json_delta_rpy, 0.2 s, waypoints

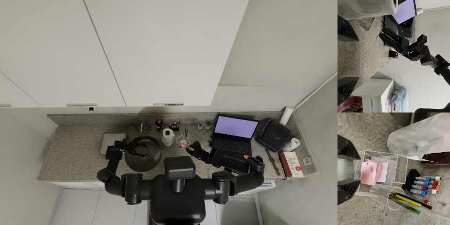R 394 -135 83, 57 45 -69, 63 -78 1, 36. L 334 230 160, -20 -96 -17, -98 21 0, 64. Camera -112 36 1460, 54 0 -84, -1 -100 -1

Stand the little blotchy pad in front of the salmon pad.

{"right": {"position": {"x": 5.9, "y": 5.5, "z": 3.0}, "rotation": {"roll": 8.3, "pitch": -9.1, "yaw": -4.2}, "grip": 0.21}, "left": {"position": {"x": 0.2, "y": 0.1, "z": 0.1}, "rotation": {"roll": 0.0, "pitch": -0.1, "yaw": 0.0}}}
